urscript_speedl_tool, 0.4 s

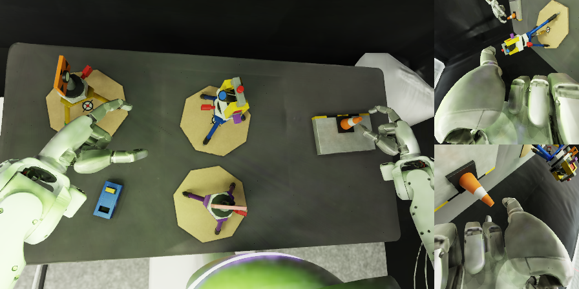R 596 741 209, -64 57 51, -65 -5 -76, 51, tips -55 -60 201, -54 -122 201, -29 -73 101, -9 -77 96, 11 -85 87. L -56 574 108, 89 43 13, -32 40 86, 95, tips -59 43 197, -61 156 195, -23 80 98, -2 81 92, 15 86 84. Camera 857, 19 97 16, 98 -19 0

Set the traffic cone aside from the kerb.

speedl(in_tool([0.019, -0.001, 0.036, 0.00, 0.00, 0.00]), a=5) # right
rq_move(118) # right
set_thumb([0.000, 0.000, 0.000]) # right
set_index([0.000, 0.000, 0.000]) # right
set_middle([0.000, 0.000, 0.000]) # right
set_ring([0.000, 0.000, 0.000]) # right
set_little([0.000, 0.000, 0.000]) # right
speedl(in_tool([0.000, 0.000, 0.000, 0.00, 0.00, 0.00]), a=5) # left
rq_move(0) # left
set_thumb([0.000, 0.000, 0.000]) # left
set_index([0.000, 0.000, 0.000]) # left
set_middle([0.000, 0.000, 0.000]) # left
set_ring([0.000, 0.000, 0.000]) # left
set_little([0.000, 0.000, 0.000]) # left
